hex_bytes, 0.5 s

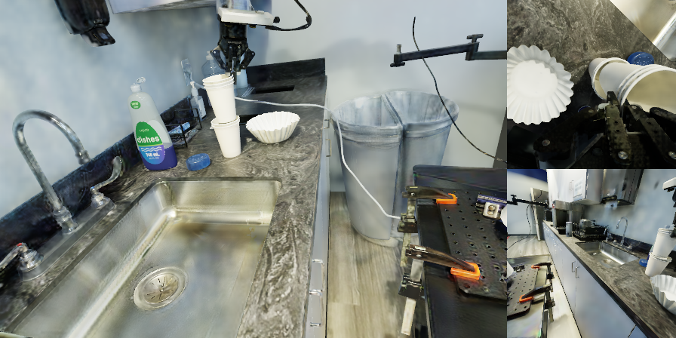R -86 165 865, -19 98 -10, -90 -21 -38, 7. Camera 391, -7 47 88, 99 15 0

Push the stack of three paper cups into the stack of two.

7F479D9A97F27FF7FEEC5
